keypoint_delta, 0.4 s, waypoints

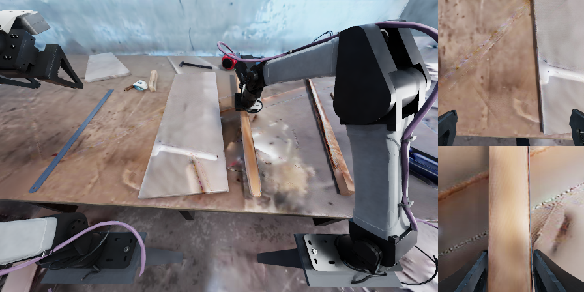R 110 396 523, -1 86 52, 100 2 -1, 36. L -351 151 291, 0 88 47, 100 0 -1, 90. Camera 464, 0 78 62, 100 0 0

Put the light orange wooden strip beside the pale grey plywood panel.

R475519501534498505462497507
